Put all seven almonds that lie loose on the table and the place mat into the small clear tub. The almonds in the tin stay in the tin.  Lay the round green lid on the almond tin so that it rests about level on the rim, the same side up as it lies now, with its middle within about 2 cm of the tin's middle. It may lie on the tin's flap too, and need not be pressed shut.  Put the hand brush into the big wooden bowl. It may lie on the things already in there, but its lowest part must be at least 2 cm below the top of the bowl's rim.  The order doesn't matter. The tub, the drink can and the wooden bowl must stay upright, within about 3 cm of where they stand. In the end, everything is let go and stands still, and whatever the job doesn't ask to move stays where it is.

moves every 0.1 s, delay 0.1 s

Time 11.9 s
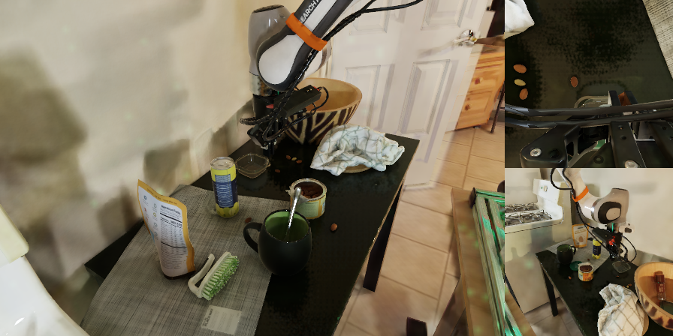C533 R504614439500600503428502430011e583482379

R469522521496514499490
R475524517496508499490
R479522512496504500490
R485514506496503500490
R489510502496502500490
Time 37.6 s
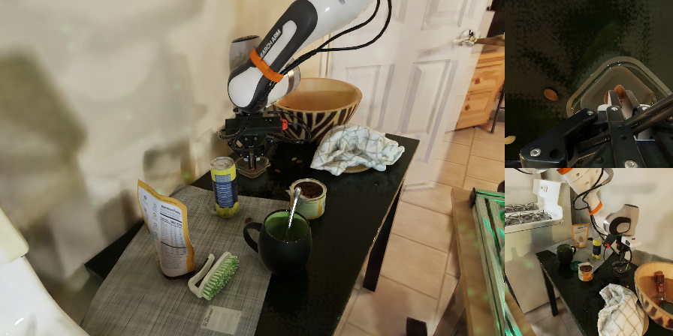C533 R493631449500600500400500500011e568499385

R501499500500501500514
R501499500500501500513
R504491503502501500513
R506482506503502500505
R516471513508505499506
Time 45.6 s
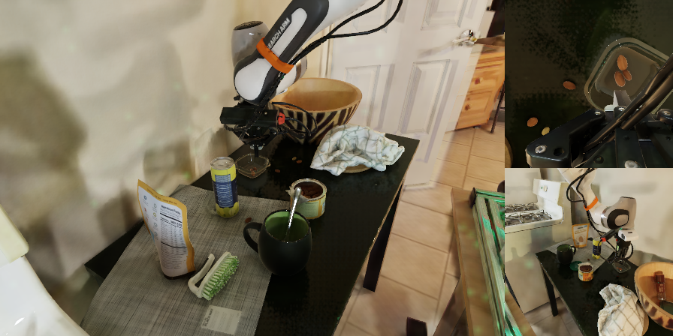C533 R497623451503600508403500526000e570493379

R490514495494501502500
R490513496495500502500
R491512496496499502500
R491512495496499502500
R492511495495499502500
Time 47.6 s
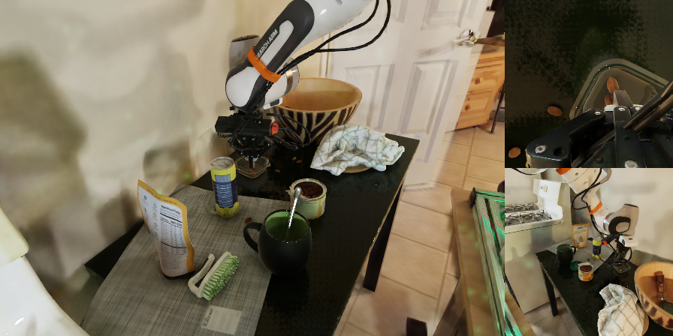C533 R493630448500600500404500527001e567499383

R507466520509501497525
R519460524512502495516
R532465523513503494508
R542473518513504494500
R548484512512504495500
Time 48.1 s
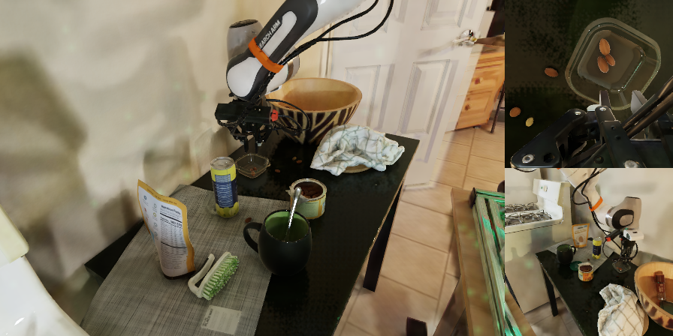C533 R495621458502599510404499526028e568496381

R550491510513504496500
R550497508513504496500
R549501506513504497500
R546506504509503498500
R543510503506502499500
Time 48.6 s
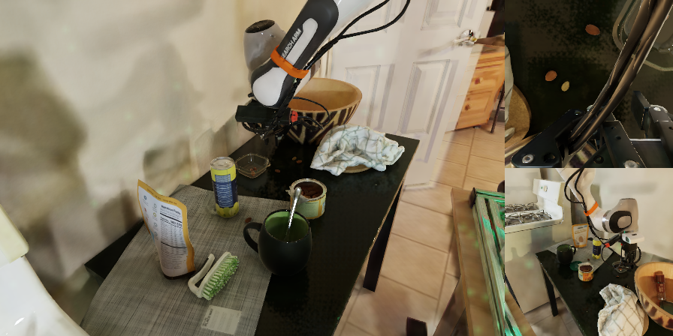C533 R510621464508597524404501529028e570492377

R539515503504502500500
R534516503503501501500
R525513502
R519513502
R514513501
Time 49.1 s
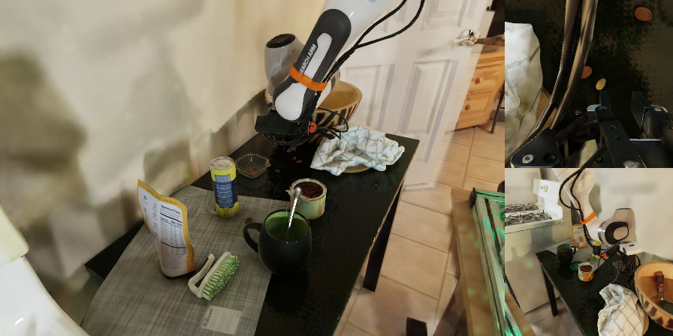C533 R521628466510596526405501531028e571492378

R511512501
R510511500
R508509500
R507507500
R505505500
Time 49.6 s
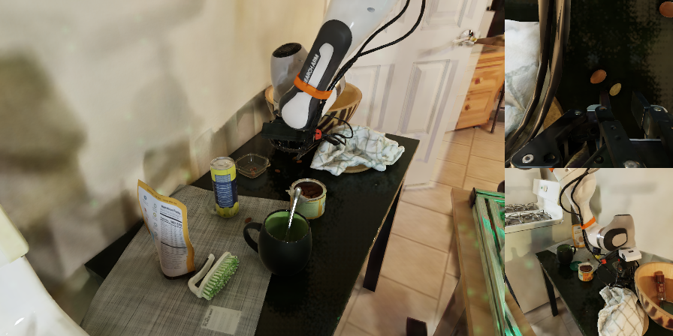C533 R525633467510596527405501531028e570494379

R504504500
R503503500
R502502500
R502502500
R501502500
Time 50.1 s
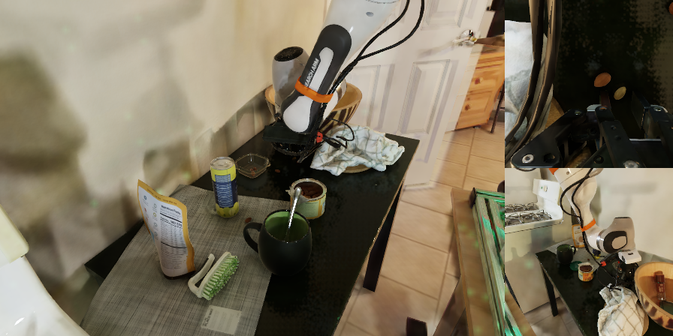C533 R526635467510596527405501531028e569495380

R501502500
R501502500
hold
hold
hold
hold
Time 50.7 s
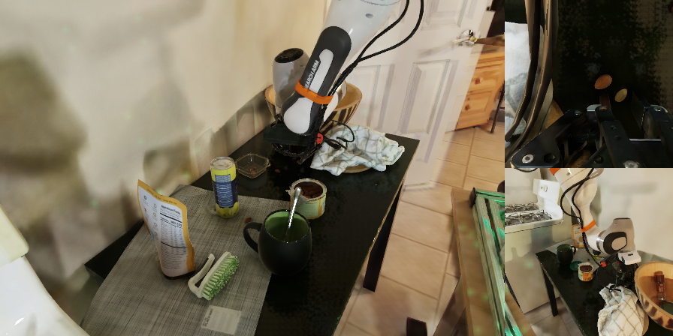C533 R526636467510596527405501531028e569495380

hold
R502500499
R503500499
R503500498
R503500498
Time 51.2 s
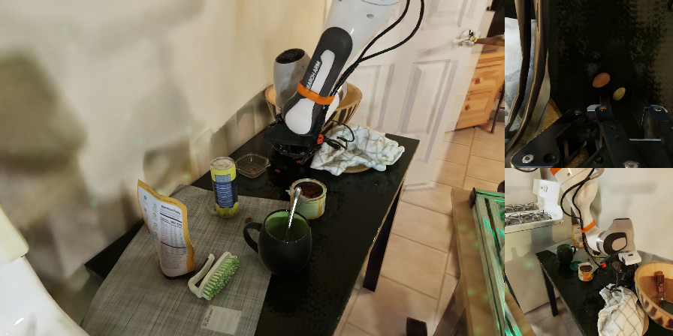C533 R526636468509596528404500530028e569495381

R503500498
R503500498
R503500498
R502500498
R502500498
R501500496
R500499495
R500499495499501499472
R500500496499501499472
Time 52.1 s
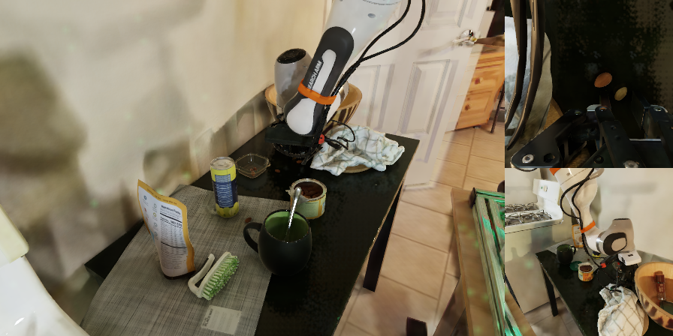C533 R526636468508596528404500529028e569495381

R499500496500501499475
R498500497500501500484
R497500497500501500490
R497500497500501500490
R497500497500501500490
R497500497
R497500498
R498500498
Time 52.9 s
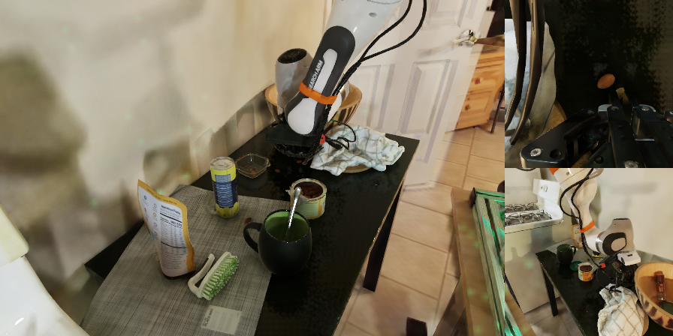C533 R527636467508596528405500530010e570495381

R498500499
hold
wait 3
R496492498
R492485495
R481472490
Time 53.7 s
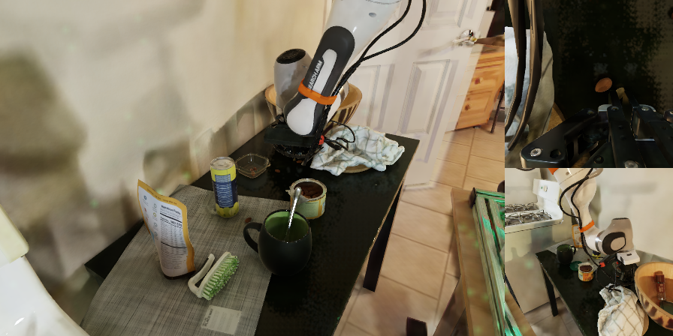C533 R526636466509596528405500530010e570494380

R471459487
R465456487499501501490
R463459487497501502490
R463469488492503504490
R462479488488505506490
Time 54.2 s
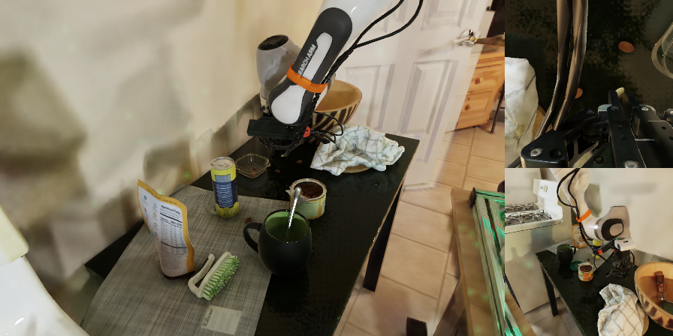C533 R516627459509596526405501531010e570490375

R459488489484506507490
R457493490482505508490
R467496498487503506490
R469503501490501505490
R471510502492500504490
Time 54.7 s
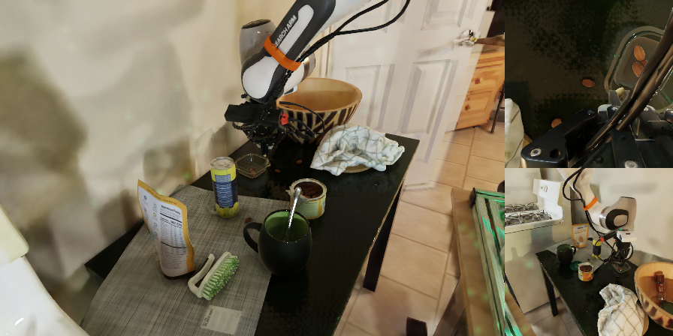C533 R503622451504600507408501540010e572491378

R470513500493500504490
R476511503495499504490
R480511506497498503490
R484511507498498503490
R485511507498498503490
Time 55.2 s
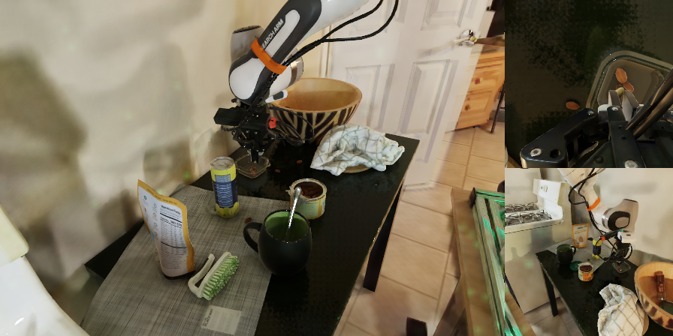C533 R496625448503600501409502541010e569495380

R486510507498498503490
R487509508499498503490
R488508508499498503490
R488508508499499503490
R488507508499499503490
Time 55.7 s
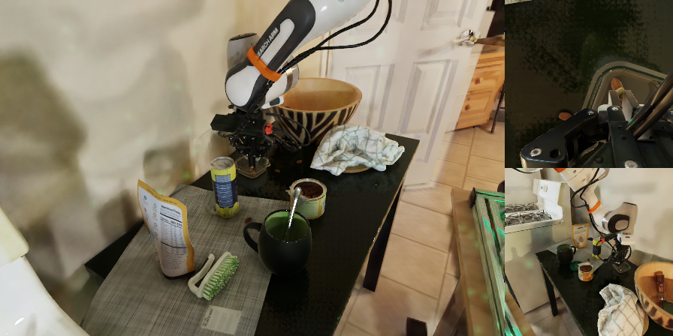C533 R494629447503600500409502541010e567498381

R489505509499499503490
R490503509500499503490
R491501510500499503490
R492500509500499503490
R492499509500499503490
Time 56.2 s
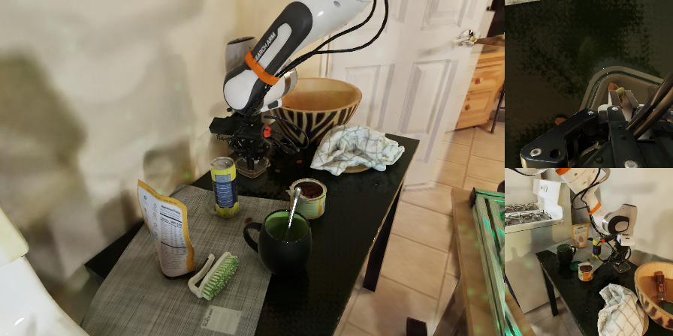C533 R493631447503600500409503540010e566500382

R492500509500499503490
R493500509
R496501507
R498501504
R499501502
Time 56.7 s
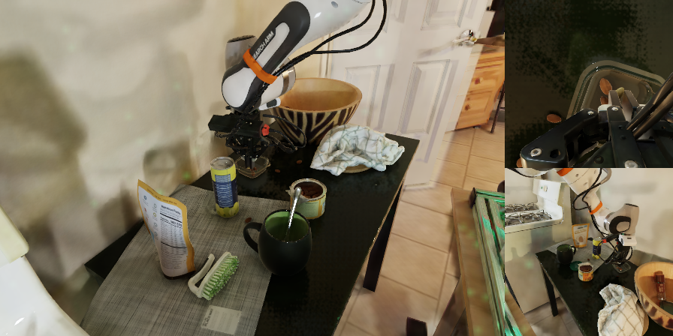C533 R491631449501600500408501540010e566501383

hold
hold
hold
hold
hold
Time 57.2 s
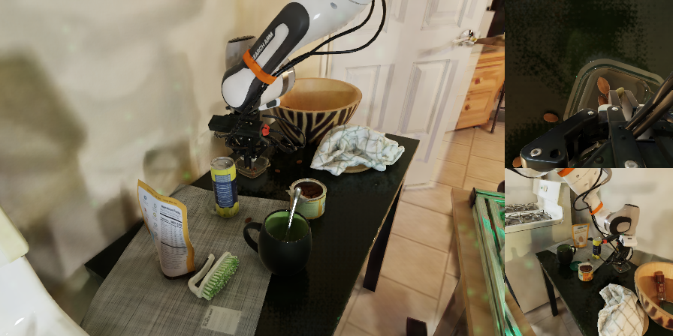C533 R491631449500600500408500540010e566501383

hold
R501500499500500500514
R501499499500500500513
R505490500500500500513
R510480502500500500505
R522472506500501499509
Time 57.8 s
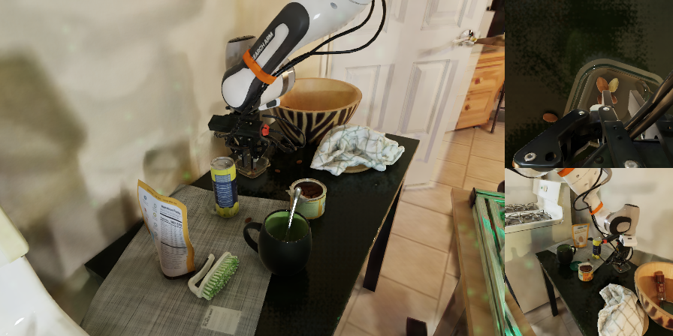C533 R491631450500600500408500540023e566501383

R535466508501502499509
R548471508503503497507
R556479506504503496500
R558489505505503495500
R558497504506503495500
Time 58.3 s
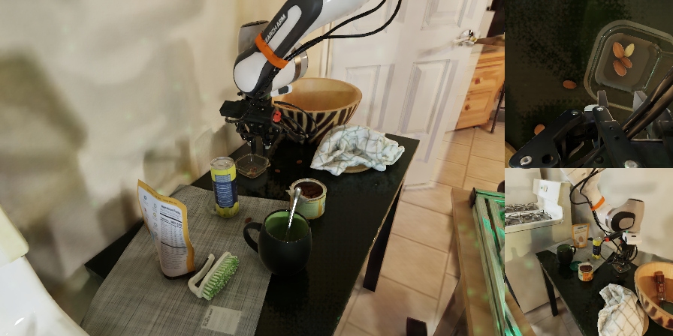C533 R501623455500600503410499543032e571494382

R556503505507504495500
R554506505507504495500
R550509504506504496500
R544509503505504497500
R535506502504503498500
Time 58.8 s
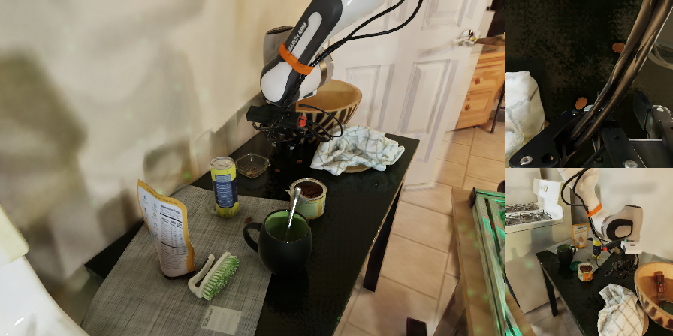C533 R519628460505599509411500546032e574491381

R528505501503502498500
R521505501502502498500
R518505501
R515505503
R514505503
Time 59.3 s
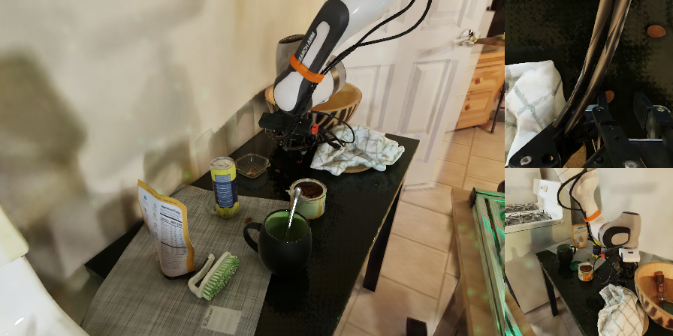C533 R526632460506599510412500548032e574491382

R512506503
R510506503
R508505502
R506505502
R505504501
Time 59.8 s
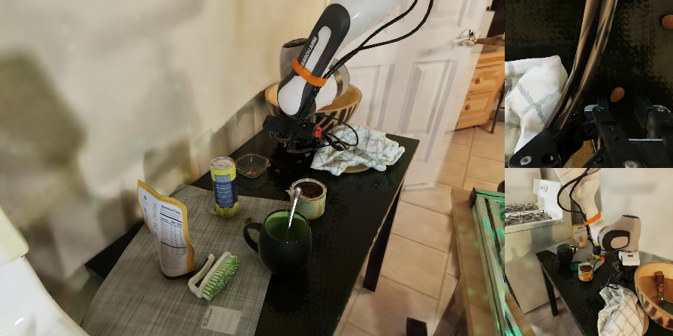C533 R529634461507599511413500549032e574491383

R504503501
R504503501
R503502501
R503501501
R503500501
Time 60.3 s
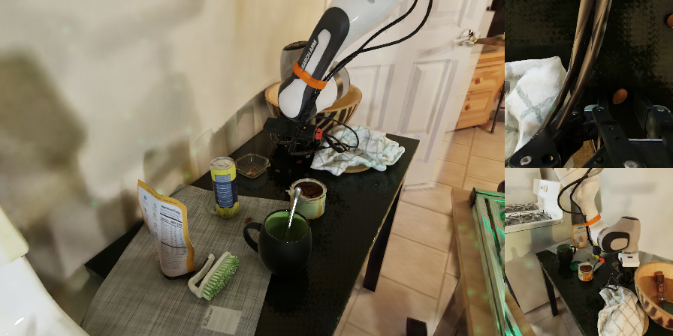C533 R529636461507599511413501549032e574492383

R503500501
R503500501
R503500501
R502499500
hold
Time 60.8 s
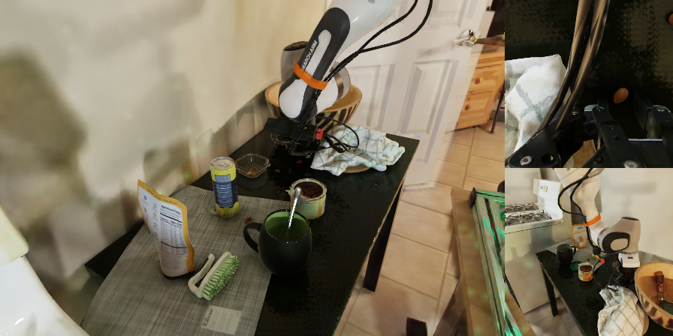C533 R530636462507599511413501549032e574492384

hold
hold
hold
hold
hold
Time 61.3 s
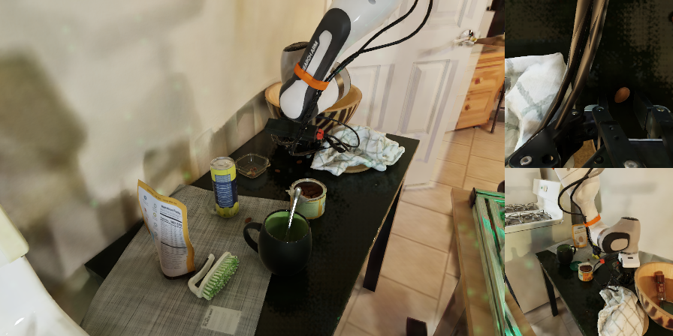C533 R530636462507599512412501548032e574492384

hold
hold
hold
hold
hold
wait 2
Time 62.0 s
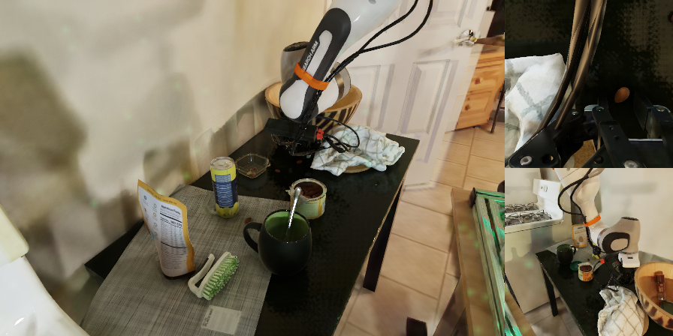C533 R530636462507599512412501548032e574492384

hold
hold
hold
hold
hold
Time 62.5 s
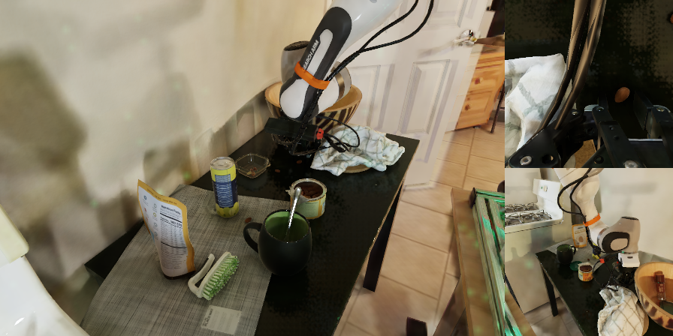C533 R530636461507599512413501549032e574492384

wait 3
R500501500500499500468
R499501501500499500468
R499501501500500500471
R499501501500500500480
R495494499500500500487
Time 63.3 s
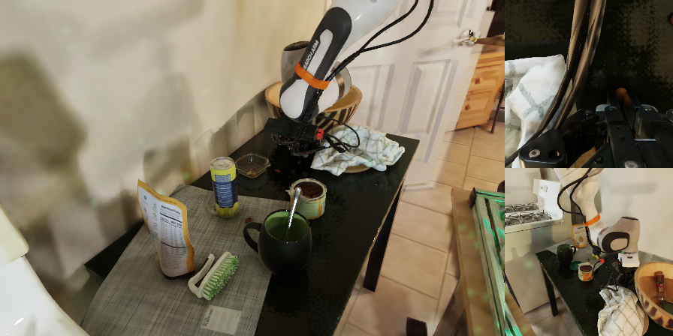C533 R530636461507599512412501548013e574492383

R491486498500500500487
R480477494500500500487
R471469490
R466468487
R464470488
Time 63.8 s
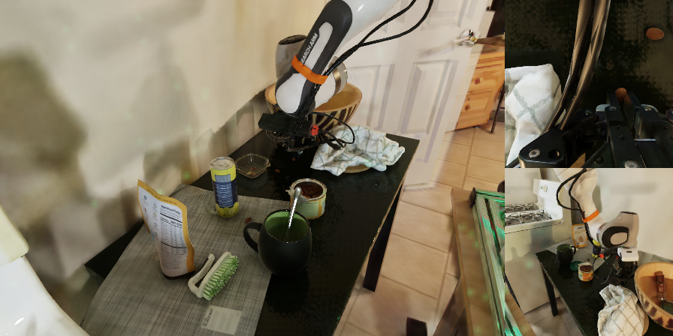C533 R524630459506599512412499548013e575490381

R465474489498495498490
R466478491497489498490
R465482492495484498490
R463484491494480499490
R461490492493478499490
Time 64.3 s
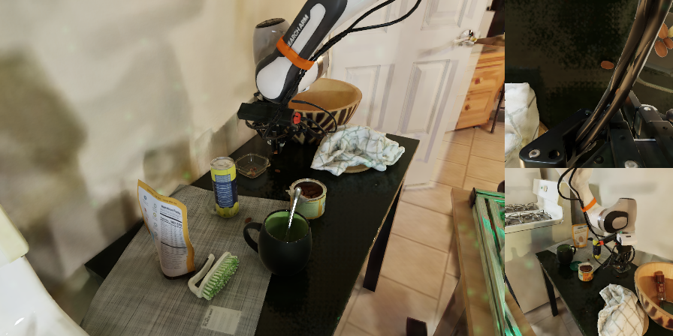C533 R510621453504599511408500539013e575488377

R459496493493477500490
R471501498494483499490
R475514502495484499490
R479524505495484499490
R480529505495484500490
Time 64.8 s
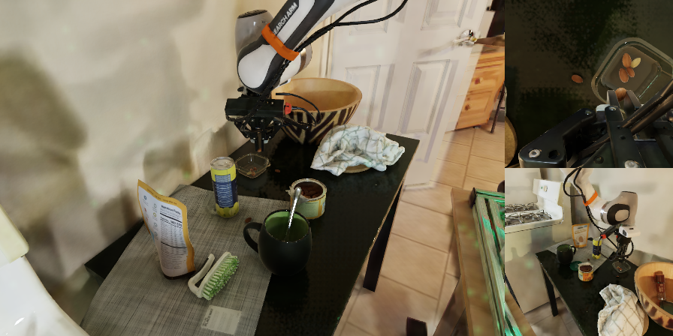C533 R499617450502600506402501518013e574489379

R485524505495488500490
R487523506495490500490
R489520506496491501490
R490519505496492501490
R491518504496492501490
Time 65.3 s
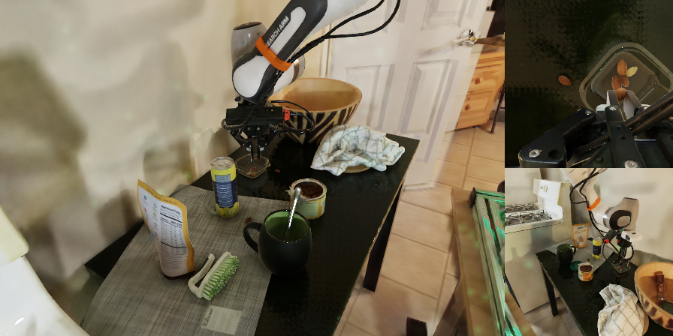C533 R496624451502600504400502505013e571494383

R490518504496493501490
R490518504496493501490
R490518504496493502490
R491517503496494502490
R492514503496495502490
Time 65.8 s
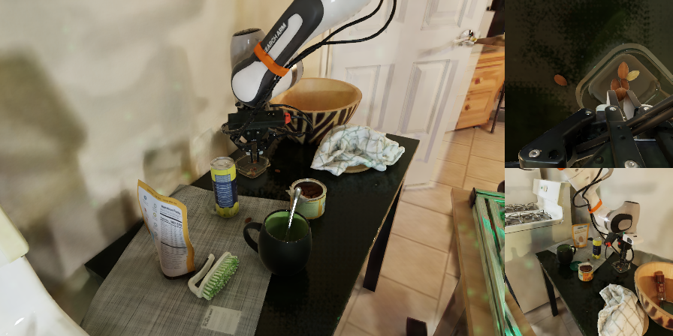C533 R495627451502600503400502498013e570497385

R492511503497497502490
R492509503497498502490
R492508502498498502490
R492508501497498502490
R494508502
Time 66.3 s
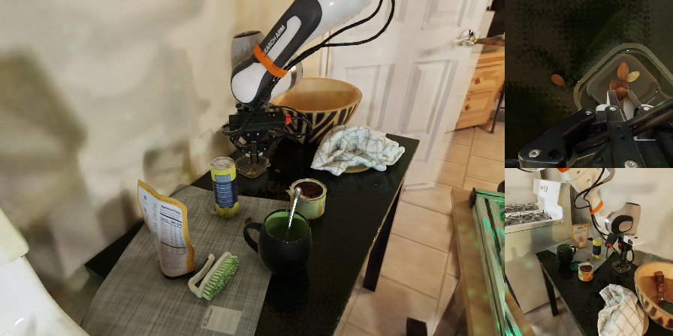C533 R495629451501600502400501496013e570498386

R496507502
R498504502
hold
R500498499
R501497498
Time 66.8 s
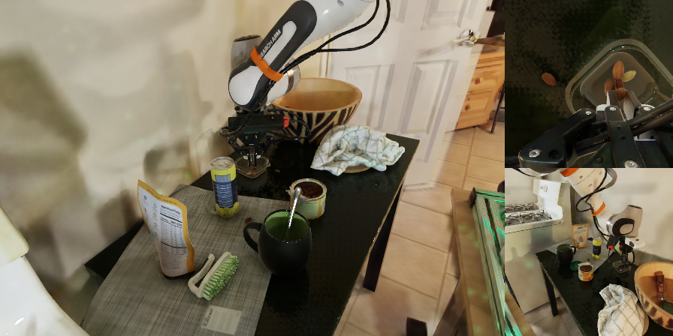C533 R493631453499600500400499494013e569501387

R502497497
R502498498
R502498498
R502498498
R502498499
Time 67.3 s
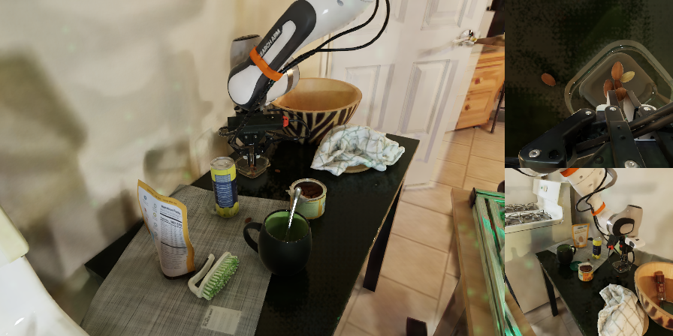C533 R493631452500600499400500494013e569501387

R502498499
R501498499
R501498499501500499514
R501498499501500499513
R502488495501500499513
R502479491501500499505
R508472480501496500508
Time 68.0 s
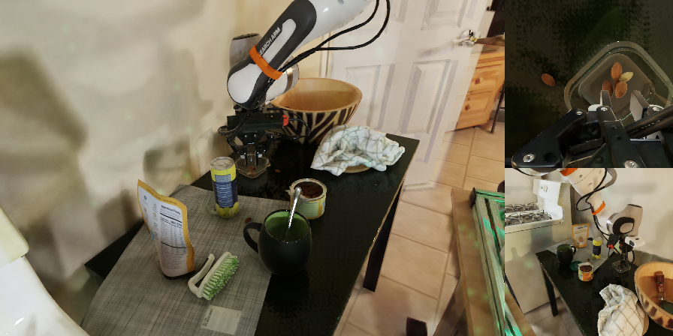C533 R492630452500600499400500494026e569499386

R515468471502491500508
R525475462502484500506
R531483458503478500500
R533494457504475501500
R534501458505474502500
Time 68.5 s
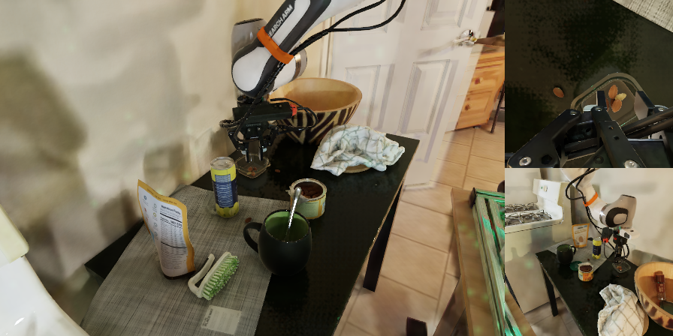C533 R496621441500600498402499479034e574490381

R530505457505473502500
R526506456505473503500
R517506455505473503500
R510505455506473503500
R499504457506476503500
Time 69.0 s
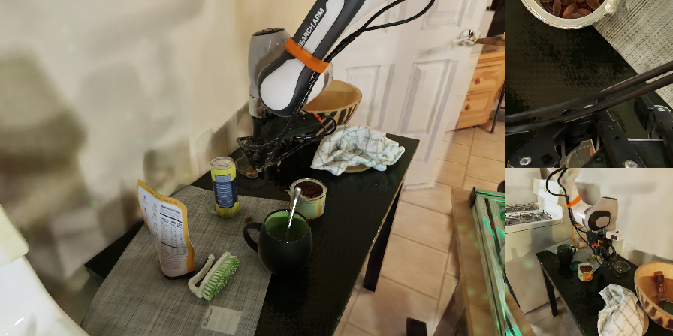C533 R504623424498600501414499449034e580482375

R491504458505479502500
R483504461504486502500
R478505464503491502500
R476508468503495502500
R476511473503498502500
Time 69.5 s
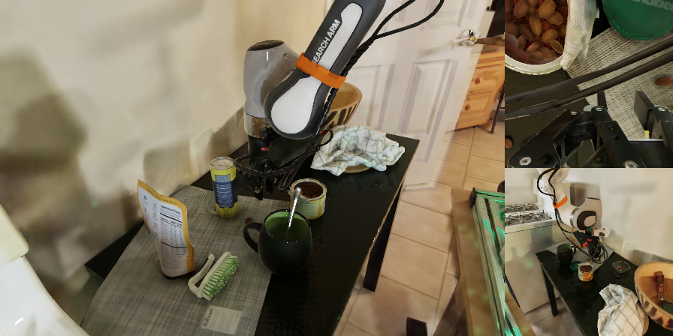C533 R501625408498600502426500432034e580480370

R478512481503500502500
R479517488503501502500
R480519494503502503500
R481519498503502503500
R483519500503502502500
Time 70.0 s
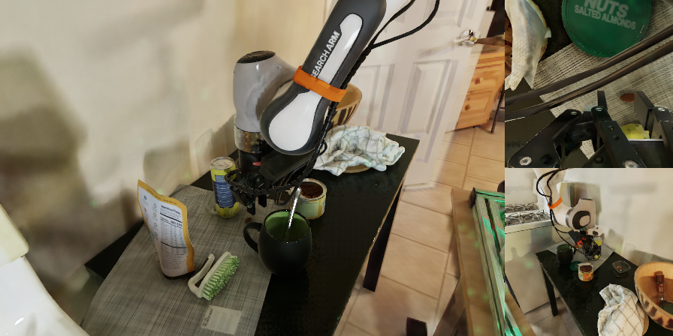C533 R495628397497600503428500430034e576482367

R484517501502501502500
R484515502502501502500
R484512502503501502500
R486512503503501502500
R487511503503501502500
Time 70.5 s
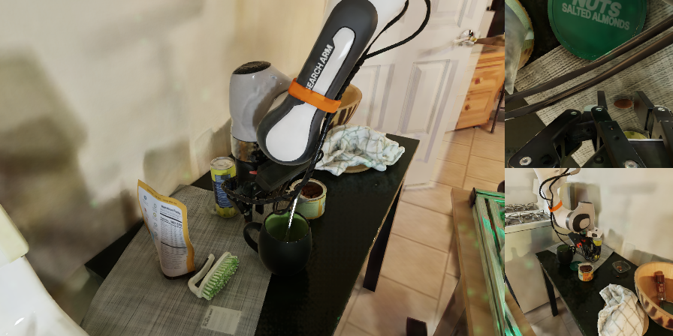C533 R494632396498600503428500430034e573484367

R488511504502502503500
R489510506502502503500
R489510506502502502500
R490509506502502502500
R490508506502501502500
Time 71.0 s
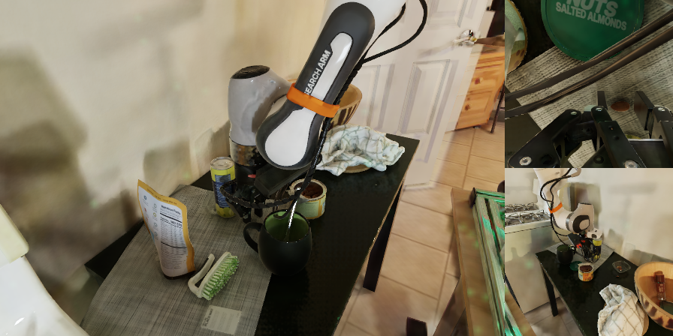C533 R493633395497600503428500430034e572486368

R490507506502501502500
R490506506502501502500
R490506506502501502500
R491506506502501502500
R492506505502501502500
R495505504
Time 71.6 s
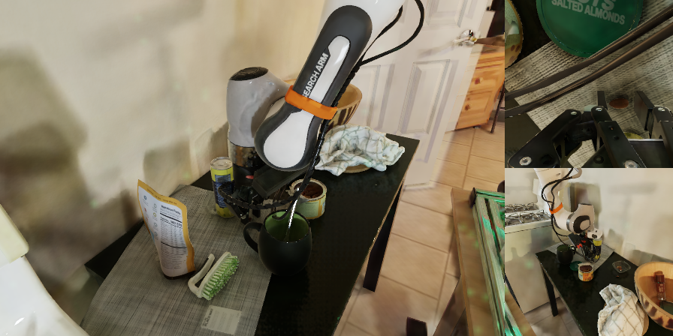C533 R492634396497600503428500431034e572486368

R497503503
hold
hold
R501498500
R501498499
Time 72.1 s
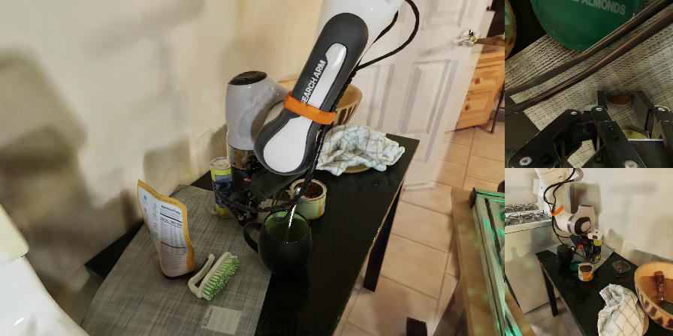C533 R490636397495600505428500431034e570488368

R502499499
R502499499
R502499499
R502499499
R502499499
R502499499
R501499499500500500466
R501500499500500500466
R501500499500500500469
R501500499500500500479
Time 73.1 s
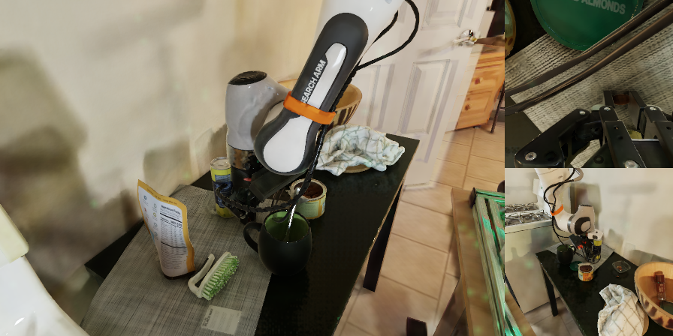C533 R490636397495600505428500431022e570488368

R505492502500500500482
R508484506500499500482
R515477515500498499482
R523473524500496499490
R530475531499493498490
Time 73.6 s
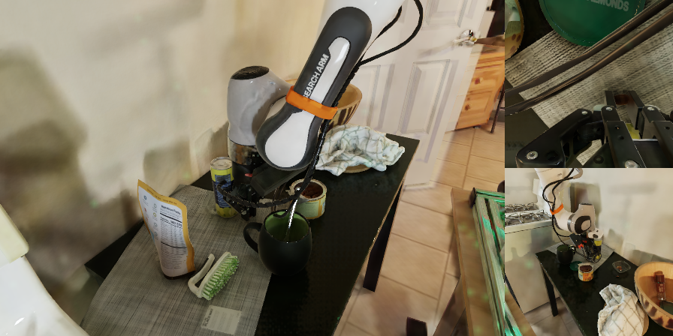C533 R491633399495600505427500431019e572486369

R534479534498492497490
R534483534498491497490
R532487532498491497490
R528489531497491497490
R524490532497491497490
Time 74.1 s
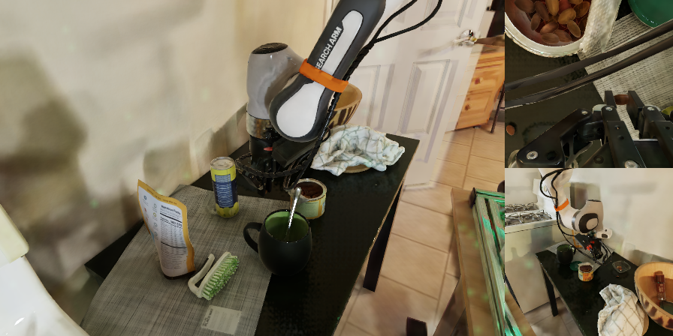C533 R502627414496600506432501427019e580481373

R516490534497491498490
R509490537496491498490
R497490538496491498490
R487491539496491498490
R476494537496492499490
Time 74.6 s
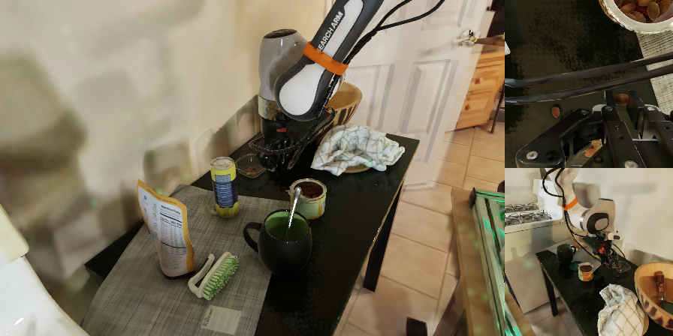C533 R509624427498600505437503422019e584480377

R469499536495492499490
R464504535495492499490
R462507535495492499490
R469509524495493499490
R471513522495493500490
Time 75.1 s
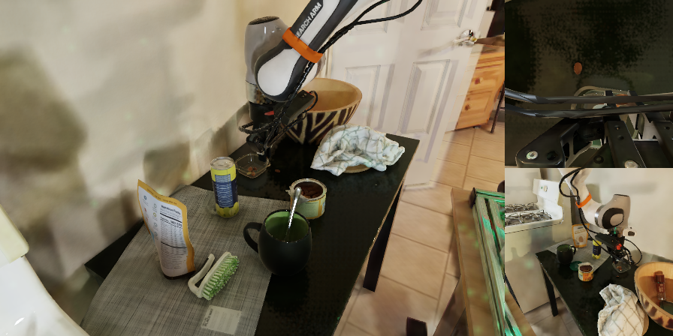C533 R501620443499600505444504417019e581486384

R473515519495494500490
R474515519495494500490
R479512514495495500490
R483515509495495500490
R486517504495495500490
